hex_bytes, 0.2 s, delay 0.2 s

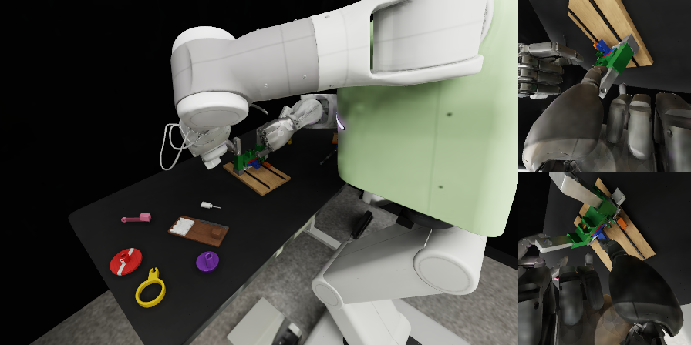R 9 446 777, -52 69 50, 75 9 66, 28, tips -46 -78 197, -43 -113 197, -24 -79 96, -4 -83 91, 16 -88 80. L -103 441 762, 42 83 37, -67 1 74, 42, tips -47 69 199, -46 120 199, -25 76 99, -5 79 94, 14 82 85. Camera 564, 0 57 82, 100 0 0

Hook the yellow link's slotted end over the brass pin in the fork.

800800800800800800AEB8008008008008008008008008008008008008008008007F37FF79E80080080086F800800800800800800800800800800800800800800800
